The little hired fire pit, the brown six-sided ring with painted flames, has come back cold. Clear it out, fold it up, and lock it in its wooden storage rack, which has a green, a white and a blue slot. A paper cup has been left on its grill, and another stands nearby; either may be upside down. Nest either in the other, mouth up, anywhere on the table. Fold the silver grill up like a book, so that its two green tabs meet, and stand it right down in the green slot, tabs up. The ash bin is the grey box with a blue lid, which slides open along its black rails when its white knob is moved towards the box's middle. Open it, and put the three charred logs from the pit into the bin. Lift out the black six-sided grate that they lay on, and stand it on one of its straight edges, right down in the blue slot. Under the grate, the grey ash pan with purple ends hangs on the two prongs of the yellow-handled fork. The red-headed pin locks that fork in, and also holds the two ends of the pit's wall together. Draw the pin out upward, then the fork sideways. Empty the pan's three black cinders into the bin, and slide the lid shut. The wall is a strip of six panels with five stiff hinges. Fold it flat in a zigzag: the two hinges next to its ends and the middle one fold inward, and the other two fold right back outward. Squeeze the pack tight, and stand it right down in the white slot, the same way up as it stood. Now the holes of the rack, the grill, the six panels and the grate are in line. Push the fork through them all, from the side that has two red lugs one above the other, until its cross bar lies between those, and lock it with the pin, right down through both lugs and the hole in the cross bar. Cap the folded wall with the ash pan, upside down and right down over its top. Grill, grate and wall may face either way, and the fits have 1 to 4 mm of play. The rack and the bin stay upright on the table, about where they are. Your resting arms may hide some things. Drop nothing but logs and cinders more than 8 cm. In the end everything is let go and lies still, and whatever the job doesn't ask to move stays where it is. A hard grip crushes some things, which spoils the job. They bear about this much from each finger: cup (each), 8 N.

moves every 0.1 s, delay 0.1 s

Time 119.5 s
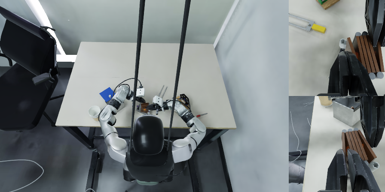C559 R508730366410542509511502599004e574706323 L507731376572569497495501400000e457699336

L501500503
L501499509
L497490510
L492483509
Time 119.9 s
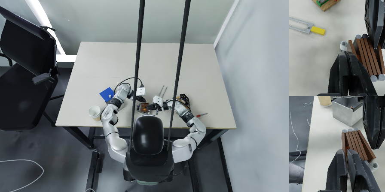C559 R508730366410542510512502599004e574706323 L508731376572569494492500400000e460698337

L491480505
L493480504
L495487503
L498493502
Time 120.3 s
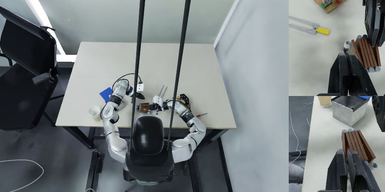C559 R508730366410542510512502599004e574706323 L506724379572570495492501400000e461694338

L499498501
L500498501
L500498501
L500498501
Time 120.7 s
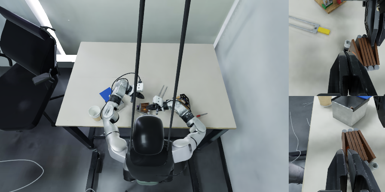C559 R508730366410542510512502599004e574706323 L505724379572570495492500400000e461694338

L501498500
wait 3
R515500499500508498497 L493500495501490497514
R529500499499516497497 L485500490501480495507
R540500497498522496497 L480501481501472493506
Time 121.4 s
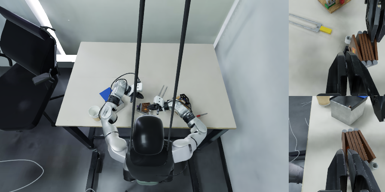C559 R512730366411544515517501599004e576706321 L502724379573568501501501400005e457695335

R540499495498522497497 L483498477502470492500
R533498497498519498497 L481497478502468492506
R524498498499514499497 L483494480503470491505
R515501499500509499497 L486493487503476493505
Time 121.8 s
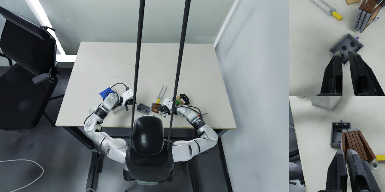C559 R526731365420548535542502591004e584702310 L493726373571563531540500408011e439698321

R513508499499507499497 L489493491503482495500
R507514499500504500497 L495492497502490497500
R505520500 L496495500501495498500
R504522501 L498498502
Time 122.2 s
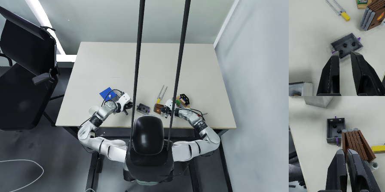C559 R529732365422548541548502588004e586701307 L490724369567558545556499417014e433699313

R503522499 L497500502
R503515498 L497501501
R502510498 L497501501
R502507497498500499514 L497501501
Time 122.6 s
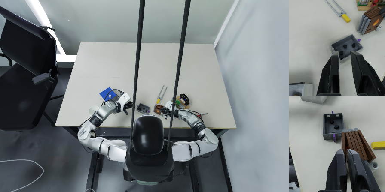C559 R529737365423548543549501587004e585704307 L490724370567558546557499418014e433699313

R501506497498500499507 L498500501
R501506497
R502507497
R502506497
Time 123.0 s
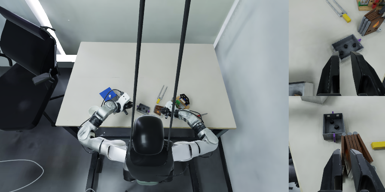C559 R529737365423547542549501587011e585704307 L489723370567558546557499418014e433699313

R501506497
R501505498
R504497496
R507490494
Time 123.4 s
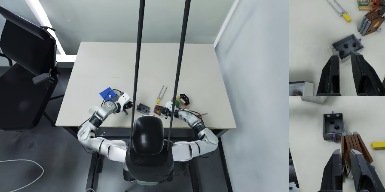C559 R529737365423548542549501587010e585704307 L489724370567558546557499418014e433699313

R508486496498499498500
R505482501499498499500
R502483509498492494531
R503488514496488489531
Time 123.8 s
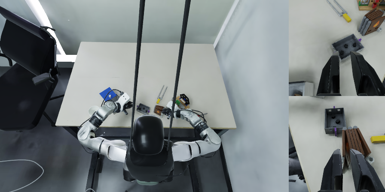C559 R532735364424553538546502589016e586700307 L489724370567558546557499418014e433699313

R505495514495489488535
R507501509495492489519
R505501505497496494509
R502498504500498498500
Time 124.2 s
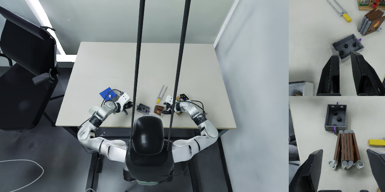C559 R533733367427564525535503594056e584697314 L489724370567558546557499418014e433699313

R500496503
R499494504
R498494504
R498494504
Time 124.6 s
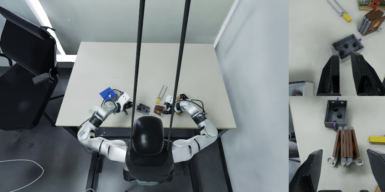C559 R533734367428566523534504594057e583697315 L489724370567558546557499418014e433699313

R498494503
R499495502
R500497502
R500497501
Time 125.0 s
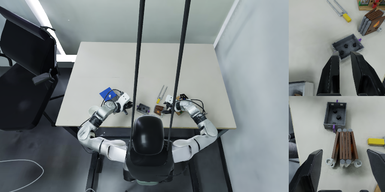C559 R533733368428565524534503594057e583697315 L489724370567558546557499418014e433699313

R500498501
hold
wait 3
R495511503500502500500
R489522507500504500500
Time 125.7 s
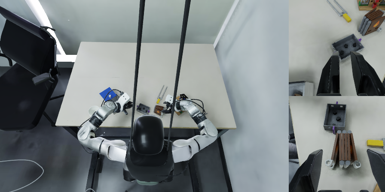C559 R533732368427564525534502594057e583697316 L489724370567558546557499418014e433699313

R489527506499503500500
R493527503
R499517501
R500510499
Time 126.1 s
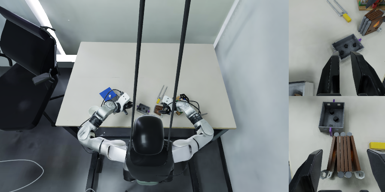C559 R529739370427564527536502593057e580701318 L489724370567558546557499418014e433699313

R501506498499500500460
R500505498499500500460
R500505498499500500460
R499504498499500500473
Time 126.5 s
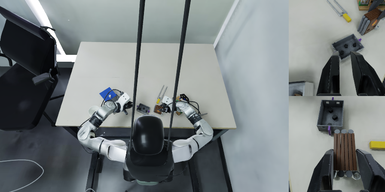C559 R529740371427563527536502593028e580702318 L489724370567558546557499418014e433699313

R500504498499500499473
R500503498499500499473
R500503498
R500503498
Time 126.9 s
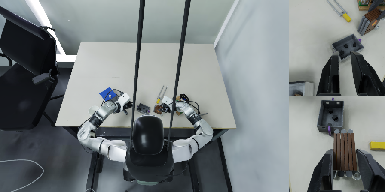C559 R529740371427563527536502593028e580702318 L489724370567558546557499418014e433699313

R500494498
R500484498
R501479499
R499476501
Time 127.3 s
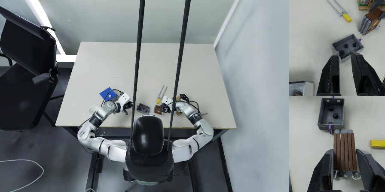C559 R530739370430566526537503593028e580701318 L489724370567558546557499418014e433699313

R496478503503500503490
R497483504503500503490
R498487504503500503490
R498489504503500502490
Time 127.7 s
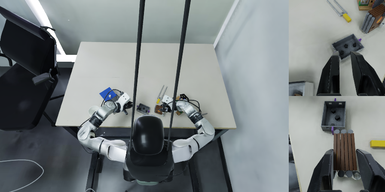C559 R530736369430566525537504593028e581699318 L489724370567558546557499418014e433699313

R499489505503500502490
R498489505503500502490
R498491504502500502490
R499494503
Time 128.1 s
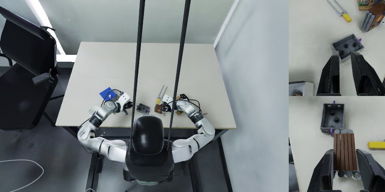C559 R530735370429565526537503593028e581699318 L489724370567558546557499418014e433699313

R500497502
R500498501
hold
hold
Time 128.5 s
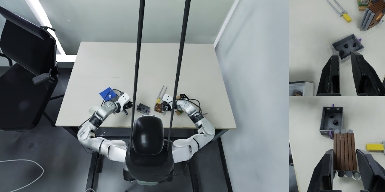C559 R529734370429564527537502593028e581698318 L489724370567558546557499418014e433699313

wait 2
R509485504500503499490 L504508507501493499500
R518471508500507498490 L508516513503485498500
R532457514499514497490 L513524518503477498500
R539451516498518497490 L515526519502473498500
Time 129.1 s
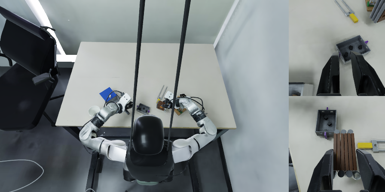C559 R534727373431565532542500591028e582694317 L491728373561556555567500426014e435703314

R553456521498524498490 L515526516500474500500
R561466522498527499490 L512527511498476502500
R561487520498526501490 L506520508498482503500
R558501519499525502490 L505517503497487502500
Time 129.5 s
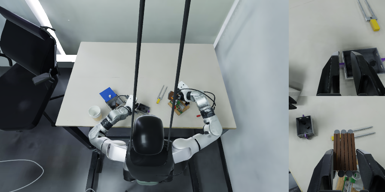C559 R551711380444567548565499576028e584686315 L496736379542555572586500450014e442714317

R544512514499518502490 L501510501498493502500
R533514510500514501490 L503506498
R518509505500507500490 L503503497
R508505502500503500490 L505502497
